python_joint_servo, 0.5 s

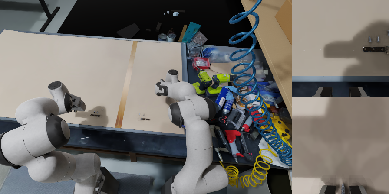R joints 17 44 -6 -97 7 140 95, 660 -173 17, 0 0 -100, -68 -74 0, 14. L joints 15 -10 12 -153 4 143 68, 371 483 153, 0 0 -100, -1 -100 0, 19. Camera -127 -40 1154, 55 3 -83, 9 -100 2
right.servo_j([0.295, 0.760, -0.107, -1.692, 0.115, 2.444, 1.655])
right.gripper.move(0.014)
left.servo_j([0.253, -0.171, 0.203, -2.669, 0.062, 2.497, 1.192])
left.gripper.move(0.019)

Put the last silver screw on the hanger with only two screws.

right.servo_j([0.302, 0.756, -0.113, -1.700, 0.121, 2.448, 1.642])
right.gripper.move(0.000)
